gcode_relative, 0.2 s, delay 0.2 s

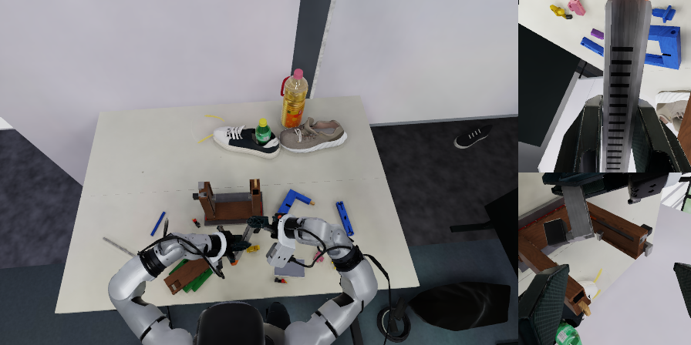R 281 -57 290, 32 68 -66, 4 69 73, 68. L 268 -20 182, 18 -76 -62, 80 49 -36, 16. Camera 36 -40 1035, 47 -3 -88, -5 -100 1

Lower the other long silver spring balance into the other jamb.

T1 G91 G1 X0.0 Y-2.1 Z-5.3 A-1.0 B-2.3 C1.1 S69.2
T2 G91 G1 X0.0 Y0.0 Z0.0 A0.0 B0.0 C0.0 S0.0
